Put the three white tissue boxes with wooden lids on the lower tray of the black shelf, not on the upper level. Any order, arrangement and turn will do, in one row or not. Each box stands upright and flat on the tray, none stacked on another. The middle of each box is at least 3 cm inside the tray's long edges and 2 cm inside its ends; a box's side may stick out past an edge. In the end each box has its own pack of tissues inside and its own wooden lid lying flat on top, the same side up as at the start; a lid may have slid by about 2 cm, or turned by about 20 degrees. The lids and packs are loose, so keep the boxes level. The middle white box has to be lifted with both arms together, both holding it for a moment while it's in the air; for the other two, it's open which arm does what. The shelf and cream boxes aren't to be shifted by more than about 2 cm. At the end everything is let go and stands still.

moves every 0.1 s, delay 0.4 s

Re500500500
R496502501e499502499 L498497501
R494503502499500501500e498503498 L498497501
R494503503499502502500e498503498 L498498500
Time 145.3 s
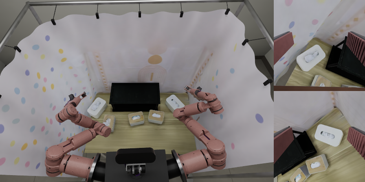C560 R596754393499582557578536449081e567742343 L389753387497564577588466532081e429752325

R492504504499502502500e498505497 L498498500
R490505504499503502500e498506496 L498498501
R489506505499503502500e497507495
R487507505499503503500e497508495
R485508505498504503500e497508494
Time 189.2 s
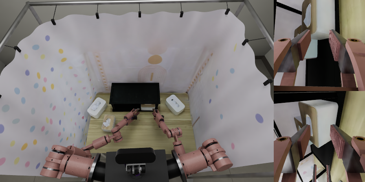C560 R532820381477559577499579439033e581788262 L499821382552553567499579438031e403790290

Le504500496
hold
hold
hold
L495500502500499501500e501500498
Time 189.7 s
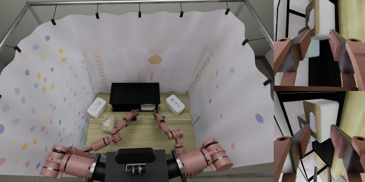C560 R532816379477559578499579439033e581788260 L498818379552553567498579439031e403791287

L480498505502496505500e501502493
L459495508505492511500e500503485
L439493509506488515500e500504478
L418493507505485518500e499504473
L402493500502482519500e499503470
L392494490499478519500e500502470
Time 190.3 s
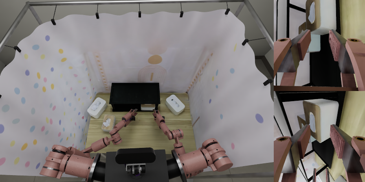C560 R532817379477559577499579439033e581788260 L488817381543555572495581441031e403792283

L389496478496477519500e501501471
L394498468493478517500e501500472
L409499463492481513500e500499476
L432500465493485509500e500499481
L461501477495491505500e500499489
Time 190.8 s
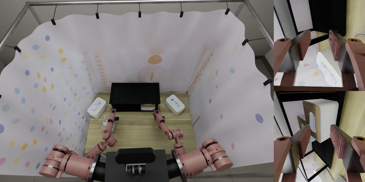C560 R532817379477559577499579439033e581787260 L434813376492561579486577438031e404793270

L487501491498497502500e500500496
hold
hold
hold
hold
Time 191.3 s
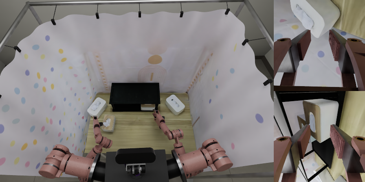C560 R532817379477559577499579439033e580787259 L404812361465566567491568427031e404793261

R494500498 L501506500499501499505
R488500496500499501500 L501511500498502498505
R487500495 L501511500498502498500
R492500497 L501507500
R491500497500499502500 L501508499498501499509e492502504
R488500496e504501500 L502513499497502498509e490502505
R488500495500498501500 L502513501497503498506
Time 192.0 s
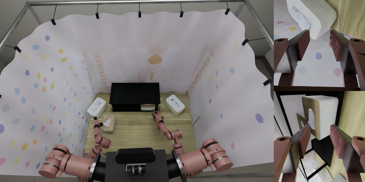C560 R529816377476559577499580439033e579787259 L405816361468568566491567426035e403793260

R487499495 L501513500497502498500
R492500497 L500508500
R492500497501499501500 L501508499498502499505
R489500496501498502500 L502511499497503498505
R487501495 L502512500497502497500
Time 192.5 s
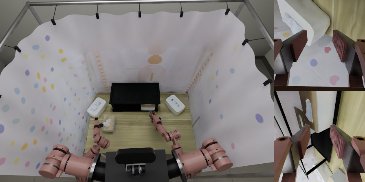C560 R523817375473558577499579439033e579786258 L406822361473573563491564423043e399793260

R487500495500499501500 L502513500497502497500
R492500497e504502504 L500507500
R493501498500499501500e505503505 L500507499499501499500
R489499497 L502510499498502498500
R487499495500499501500 L502512499497503498500
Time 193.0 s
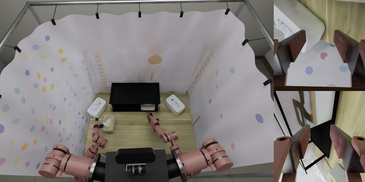C560 R517816373470557576499580440033e578786257 L407828360479577561491560421047e397793260

R487499495500498502500 L502511500497503498500
R488501495e503501502 L502510500498502497500
R487501496500499501500 L503510500498502497500
R486499496501498501500 L502510499497502498500
R488500496501498501500 L502509500498502498500
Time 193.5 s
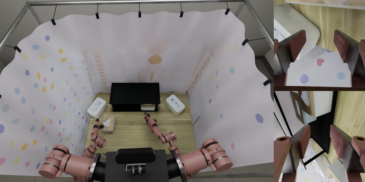C560 R512816370467556576499580440033e577785257 L408833360484580558490557419047e394794260

R488501495500498502500 L504506500
R487501495 L505504499499501499500
R487501496500499501500 L506504498
R489502496e503502505 L505504499499501499500
R489503496500499501500e505503506 L507502500
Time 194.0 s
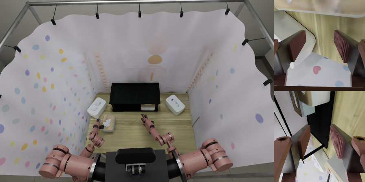C560 R505817368463555575499580441033e577785257 L409838360490582556490555417047e391794260

R487502496501498501500 L508500501500500499500
R488503496501498501500 L509500501500500498500
R490503497 L508500500
R491504497500499501500 L510500501501501498500
R489506496 L513500501501501497500
